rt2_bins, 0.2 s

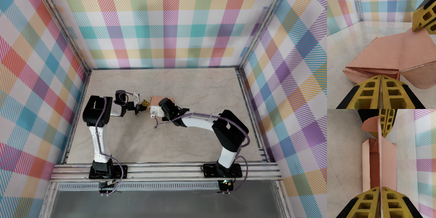R 343 1 98, 67 29 -69, 73 -10 67, 1. L 400 102 52, 20 -95 -23, -98 -20 -1, 0. Camera -162 0 963, 50 0 -86, -1 -100 -1

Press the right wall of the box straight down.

0 128 128 128 128 128 128 255 128 128 128 128 128 128 255
